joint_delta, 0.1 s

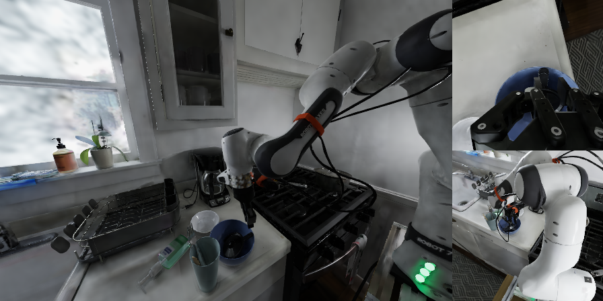R joints 22 20 29 -119 -18 127 -6, 362 403 125, -3 -17 -99, -93 35 -3, 29. Camera 48 671 495, 85 -48 -22, -50 -87 -3

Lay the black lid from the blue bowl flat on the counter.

R509539499543492464483501
